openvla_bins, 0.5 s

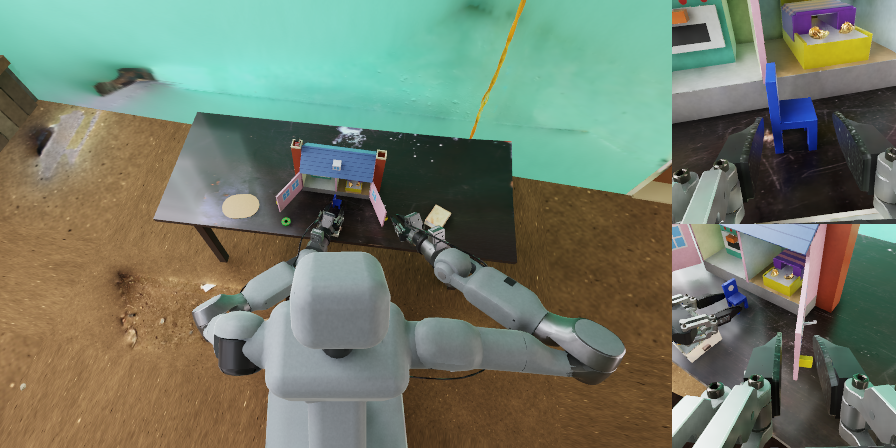R 201 -22 1238, -38 -45 81, 90 -39 21, 23. L 2 -71 1449, 30 -69 66, 95 28 -14, 45. Camera 1274, 1 -47 -88

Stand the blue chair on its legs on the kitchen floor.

128 128 128 128 128 128 60 131 122 134 128 128 128 114
